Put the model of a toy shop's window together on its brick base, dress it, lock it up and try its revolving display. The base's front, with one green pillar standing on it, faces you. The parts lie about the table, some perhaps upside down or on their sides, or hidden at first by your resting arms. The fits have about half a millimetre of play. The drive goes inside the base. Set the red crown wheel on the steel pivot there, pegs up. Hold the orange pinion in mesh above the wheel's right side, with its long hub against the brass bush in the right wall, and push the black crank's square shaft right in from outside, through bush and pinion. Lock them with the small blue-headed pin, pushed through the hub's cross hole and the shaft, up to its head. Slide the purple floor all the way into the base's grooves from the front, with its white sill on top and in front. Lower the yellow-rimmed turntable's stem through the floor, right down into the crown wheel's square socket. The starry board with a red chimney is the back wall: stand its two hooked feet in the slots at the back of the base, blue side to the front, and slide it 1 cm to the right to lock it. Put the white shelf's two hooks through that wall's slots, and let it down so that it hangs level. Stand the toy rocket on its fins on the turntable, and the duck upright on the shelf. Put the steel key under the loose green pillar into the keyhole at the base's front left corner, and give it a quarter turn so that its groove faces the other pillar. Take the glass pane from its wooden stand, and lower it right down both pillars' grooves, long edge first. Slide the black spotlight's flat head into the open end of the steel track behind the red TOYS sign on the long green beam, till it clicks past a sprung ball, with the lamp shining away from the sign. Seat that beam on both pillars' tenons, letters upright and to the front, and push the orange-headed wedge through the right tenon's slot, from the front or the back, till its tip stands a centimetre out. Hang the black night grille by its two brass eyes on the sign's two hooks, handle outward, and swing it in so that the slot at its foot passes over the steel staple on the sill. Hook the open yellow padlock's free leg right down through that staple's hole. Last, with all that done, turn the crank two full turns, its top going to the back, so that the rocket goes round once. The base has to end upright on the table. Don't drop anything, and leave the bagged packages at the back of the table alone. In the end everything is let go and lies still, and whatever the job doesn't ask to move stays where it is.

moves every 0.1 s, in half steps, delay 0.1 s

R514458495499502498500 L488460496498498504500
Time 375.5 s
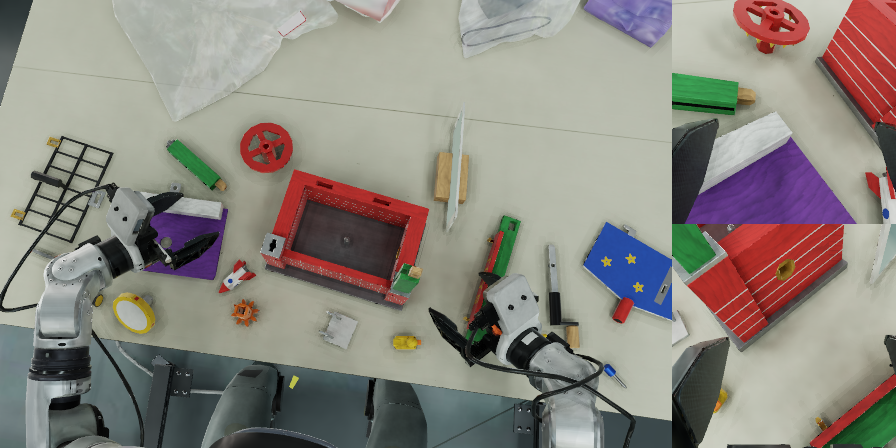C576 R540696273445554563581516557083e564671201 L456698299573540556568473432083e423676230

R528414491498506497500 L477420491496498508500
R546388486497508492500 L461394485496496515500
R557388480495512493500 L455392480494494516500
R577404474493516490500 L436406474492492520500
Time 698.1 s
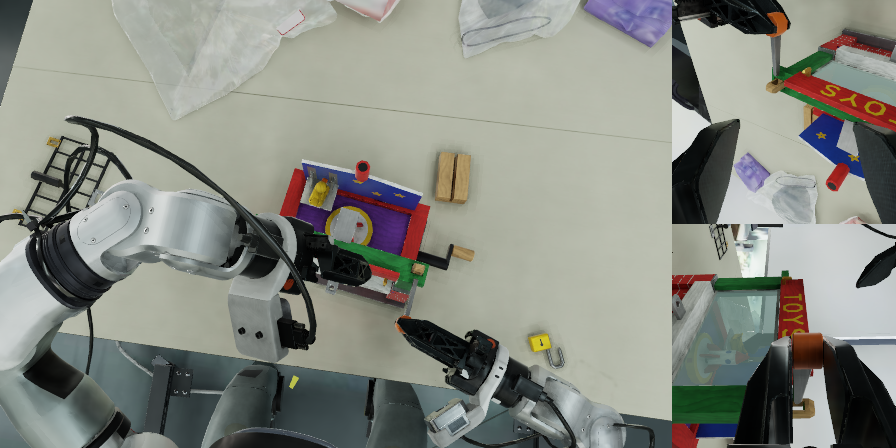C576 R518661261412501548499400500015e567666198 L503643272560580496422560518060e437619257

L512504489492504496500
L507504493493502497500
L502502496493500497500
hold
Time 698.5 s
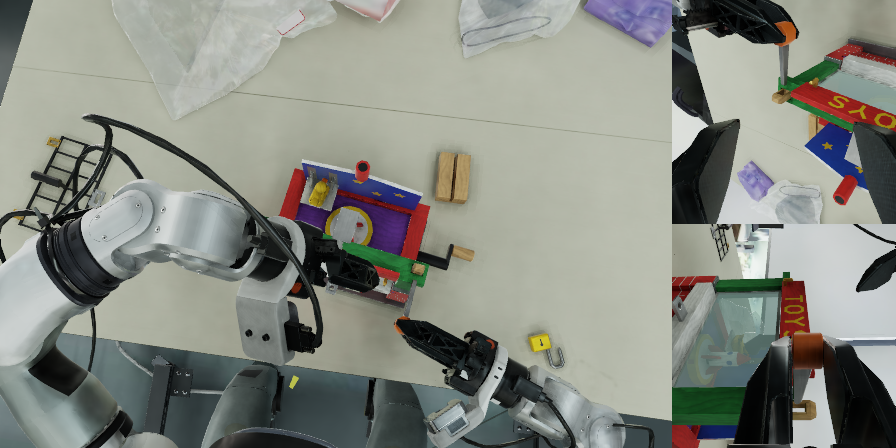C576 R517661261412501547499400500015e567666198 L505643271561579493423561518060e438619258

hold
hold
hold
hold
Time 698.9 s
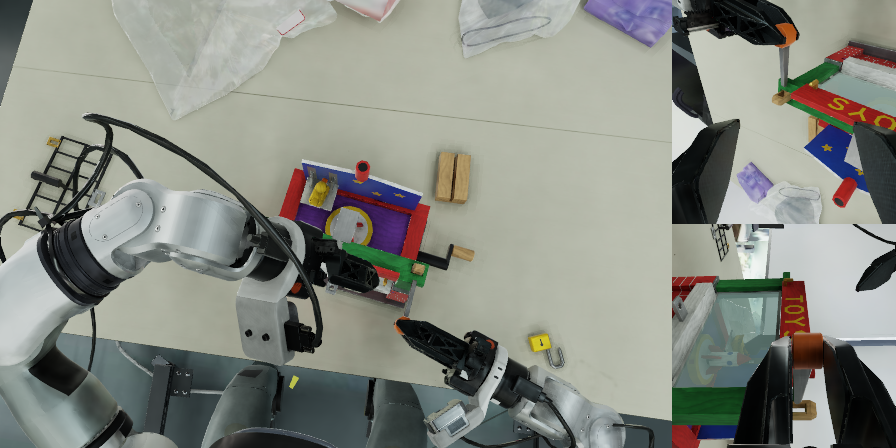C576 R517661261412501547499400500015e567666198 L505643270561579491423562517060e438619258

hold
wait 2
R501500502
R502502503502500496490
R503502508
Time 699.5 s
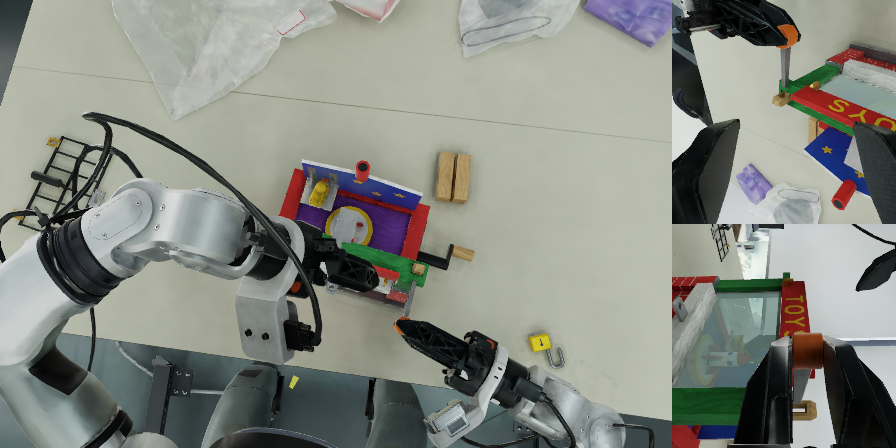C576 R518661261412501547499400500015e567666198 L505643270562578491423562516060e438619258

R505500514
R503500512
R502500511
R504500509
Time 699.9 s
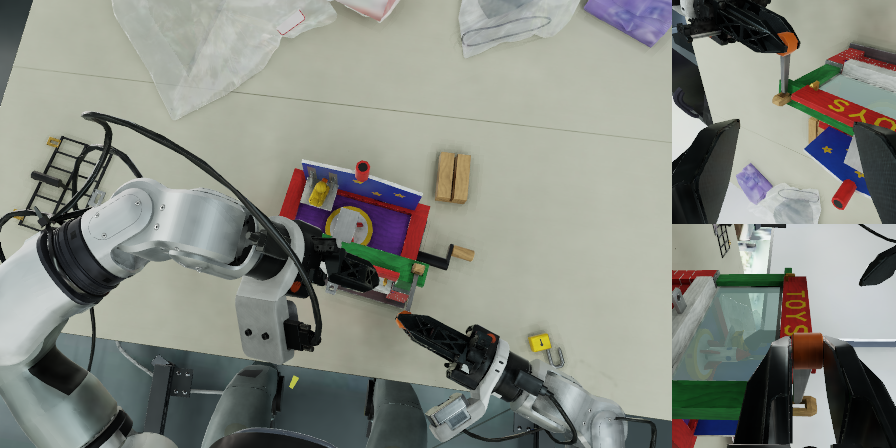C576 R518661262412502547497400499015e567666200 L505643270562578491423562516060e438619258

R505500514
R506500515
R506500515
R506500515
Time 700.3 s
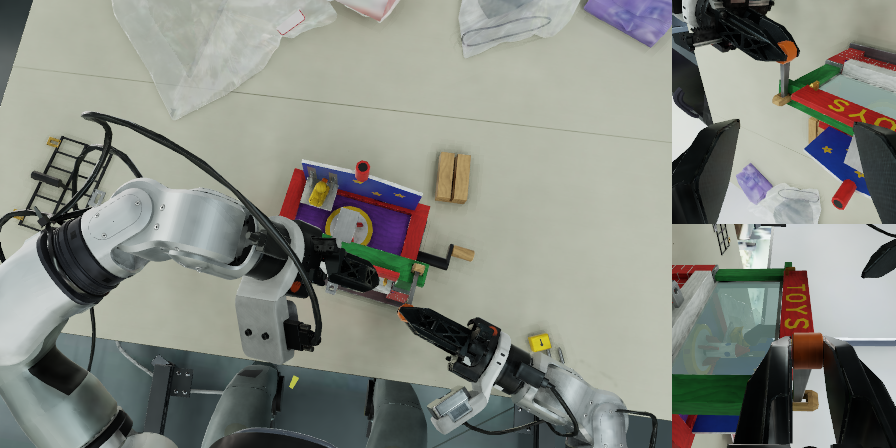C576 R519661264412502547497400499015e567666202 L505643270562578491423562516060e438619258

R505500514
R505500514
R506500515
R506500515
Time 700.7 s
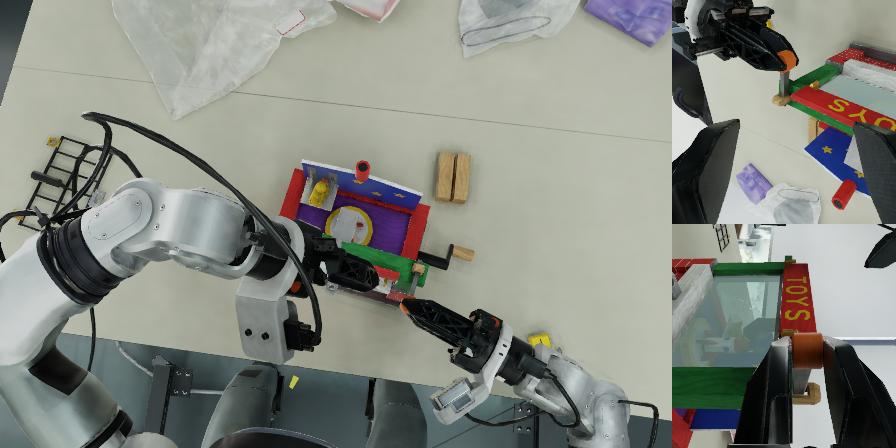C576 R519661267412502547498400499015e568666204 L505643270562578491423562516060e438619258

R504500509
R501500504
hold
hold
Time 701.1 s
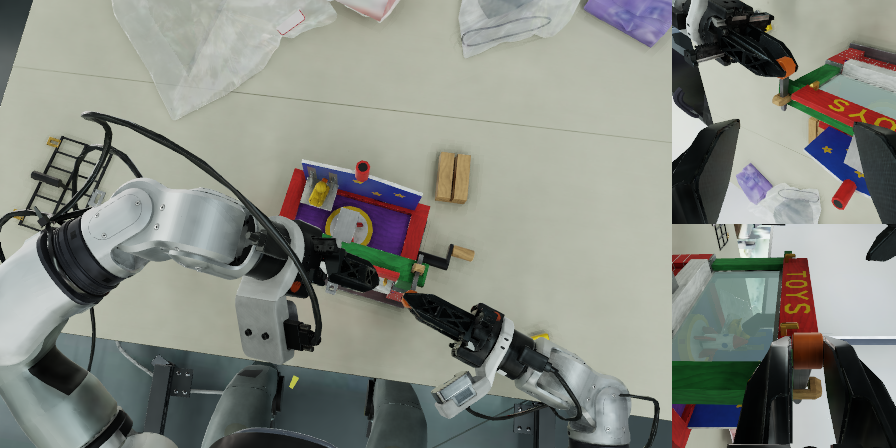C576 R520661268412501547498400499015e568666205 L505643270562578491423562516060e438619258

R501500502500502500514
R501500502500502500512
R501500502500502500510
hold
hold
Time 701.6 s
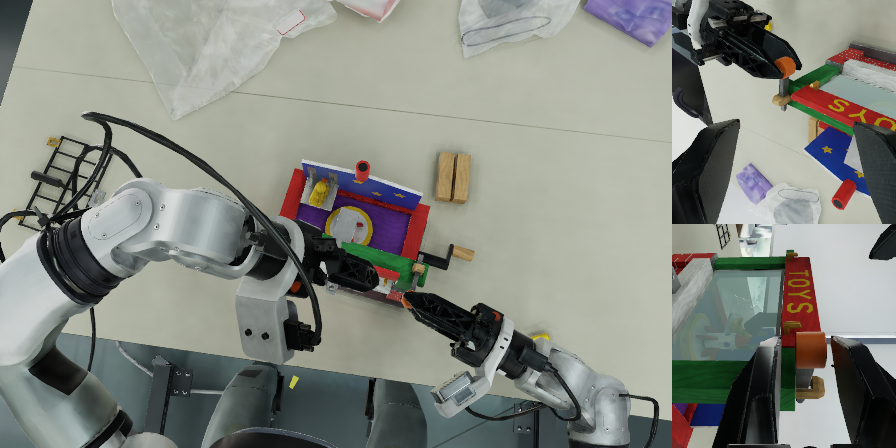C576 R520662268412502547497400500025e568666205 L505643270562578491423562516060e438619258

hold
hold
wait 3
R514500493 L497498509494498485476
R529500482 L494496519487494470476
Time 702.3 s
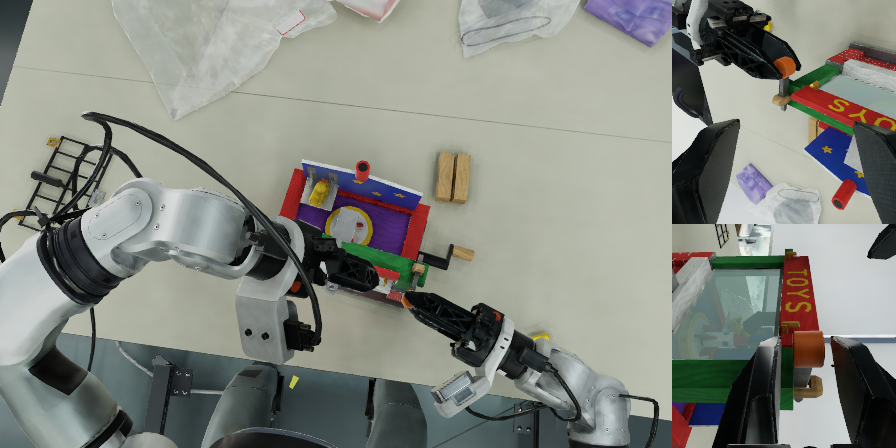C576 R520662268412502548498400499025e568666205 L505643271563577491424563515055e437620258

R539494476 L488492525486492461485
R540484477 L487490523489492459500
R525482473496504508500 L484488523489492459500
R509486467489510512500 L483488524489492459500
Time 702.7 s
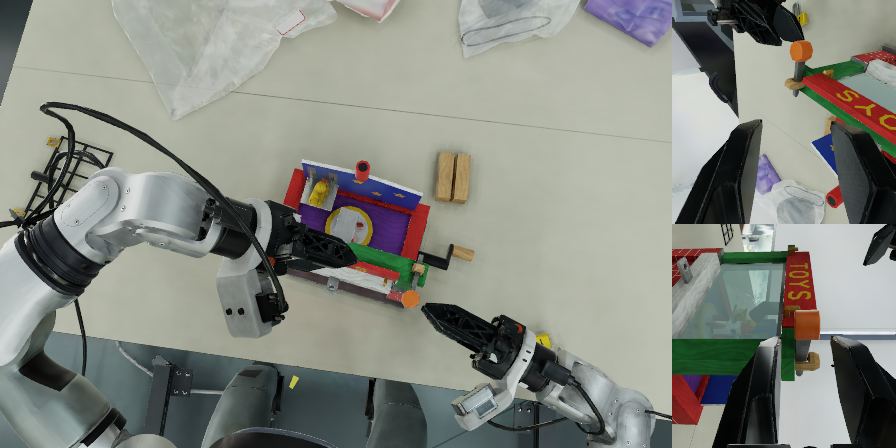C576 R526662265413503549497400501025e568663201 L503643275579560488439580503035e432625257

R493486458481516515534 L481488522489494459500
R487482456478520517534 L477488523487492460500
R483482454476522519522 L474488522487492460500
R481482455476522519505 L471488522487492460500
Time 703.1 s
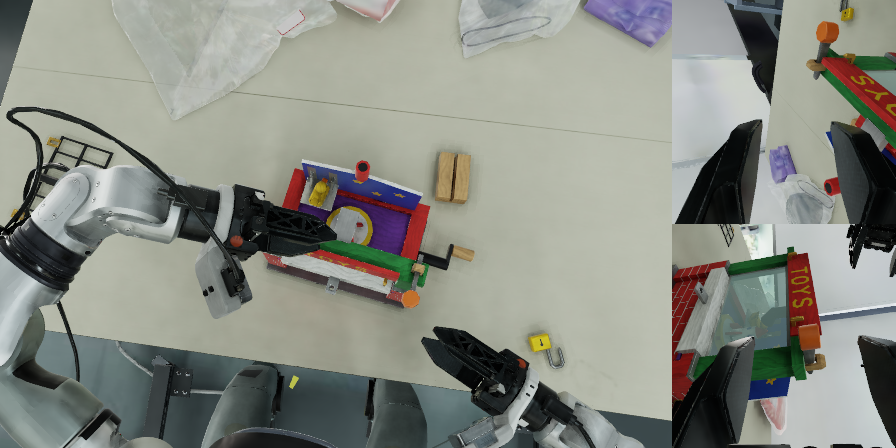C576 R525662255419503559509402517059e566659187 L498643280593535489463592489035e427632255

R487484470486514512500 L469488521487492460500
R492486488496506505500 L466488521487492460500
R497490499 L464488522485490460500
L463488520485490460500
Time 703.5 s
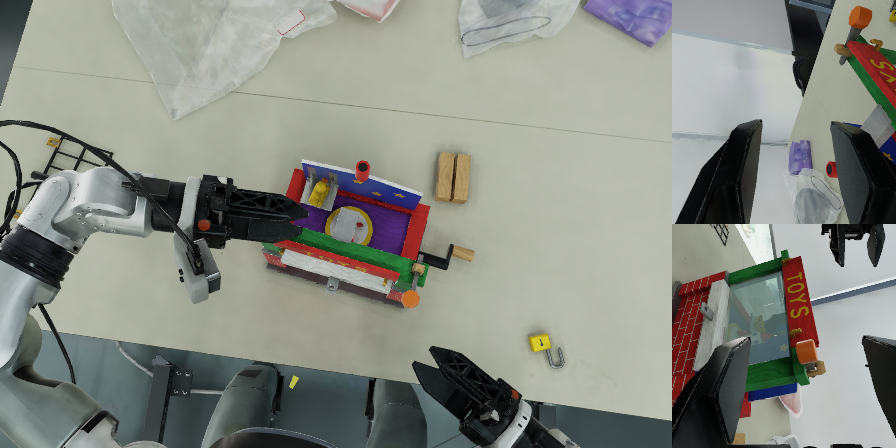C576 R524660252423503564514403521059e563657179 L493643285599511493487596476035e424637254

L461488522483490461500
L461486522483490461500
L459484521483490461500
L457484522482488459500e494540495
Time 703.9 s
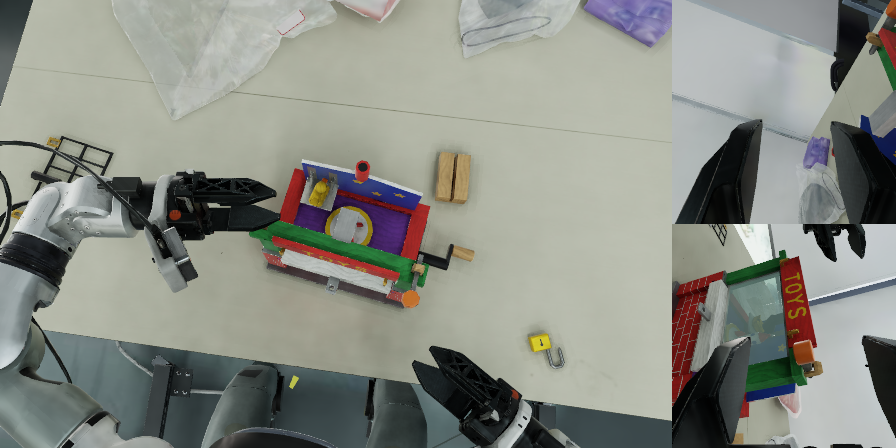C576 R524659252423503564514403521059e563657179 L486643289599490501510593464035e423642254

L454486522482488459500e494542492
L454482522482488459500
L453480523485486460500
L453488523480486460500
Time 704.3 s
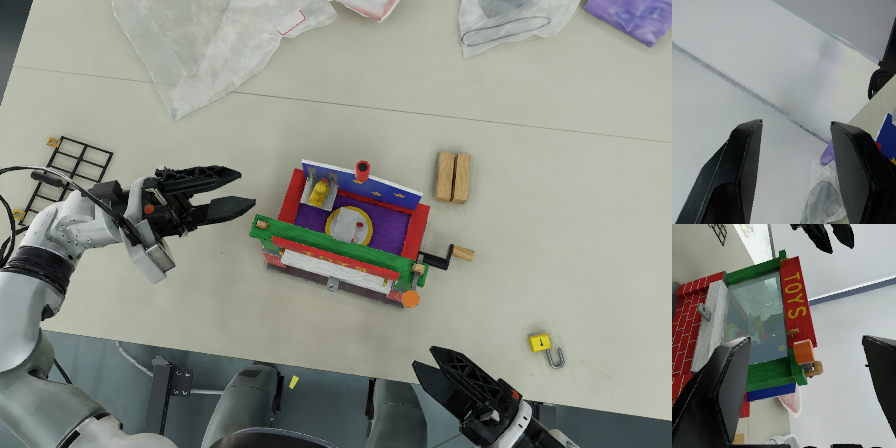C576 R524659252423503564515403522059e563657179 L479643293595471511531584455035e422648253

L450494522478486461500
L449494521478486461500
L447498522477486463500e492532481
L447500522475486464500e493534478
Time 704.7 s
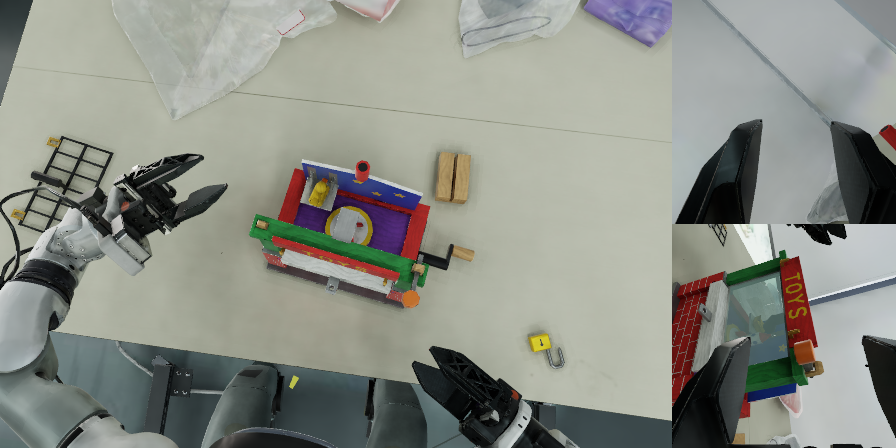C576 R524659252423503564515404522059e563657179 L471643297585454525552568449035e422653251

L448494523477484463500
L450490522480486463500
L450498519476486465500
L449504521474486465500
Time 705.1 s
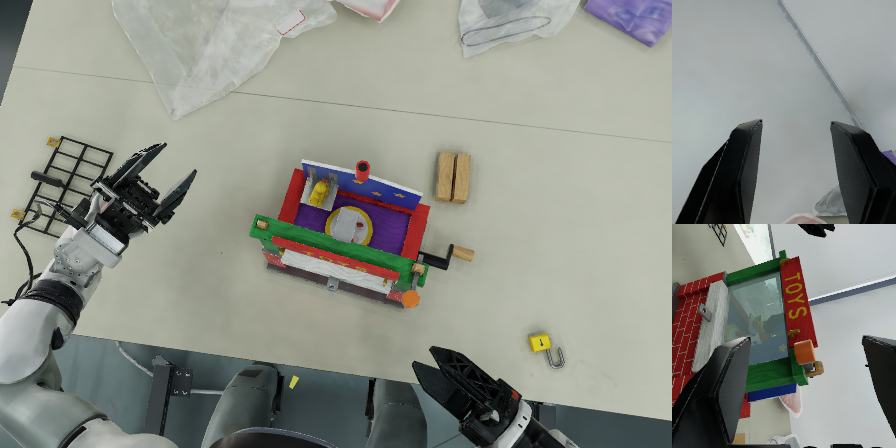C576 R524659252423503564515404522059e563657179 L462644302571442541570547446035e421657247

L449508518473486468500e489516474
L449510521472484466500e488518472
L449506518475486466500
L452498518477486467500
